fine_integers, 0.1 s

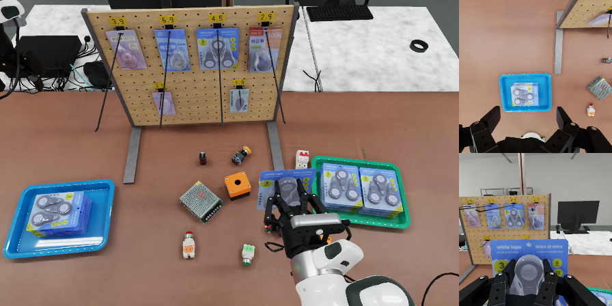R 309 -138 396, 98 8 -16, 8 -100 0, 47. L 530 514 482, -5 3 -100, 4 -100 -3, 89. Camera -4 -2 1010, 55 0 -84, 0 -100 0
30868,-13792,39569,-23598,-964,-19989,4725,53025,51406,48166,-31077,-681,817,8884

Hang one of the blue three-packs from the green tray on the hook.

30582,-6915,39257,-23779,-683,-19944,731,53026,51408,48169,-31077,-681,816,8882
